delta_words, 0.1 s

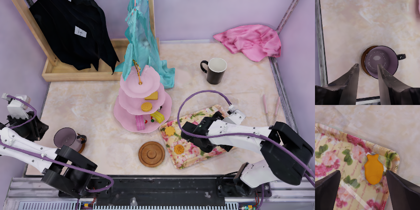R 231 876 378, 63 51 58, 66 3 -75, 73. L -453 749 358, 14 60 79, 99 -8 -11, 29. Camera 954, -4 86 50, 100 5 0

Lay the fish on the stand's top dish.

R right 6 up 4 near 3 tipnear 1 tipright 2 open 1 L right 0 tipaway 0 open 1
